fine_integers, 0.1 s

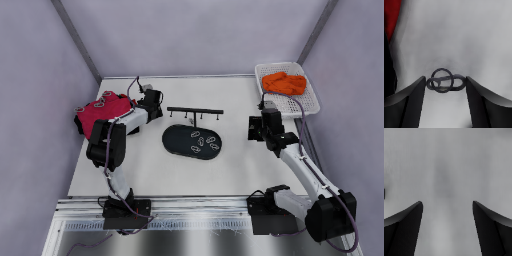R 286 -264 144, 73 -1 -69, 0 -100 1, 59. L 447 228 72, 68 22 -70, 30 -95 -1, 48. Camera -177 13 955, 52 1 -86, -1 -100 -2
28575,-26417,14365,28767,87,12366,5948,44729,22827,7199,-27539,-4123,-11499,4830

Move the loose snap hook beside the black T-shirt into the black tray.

28573,-26417,14363,28774,90,12340,6032,42592,21065,13324,-26018,-926,-16172,592
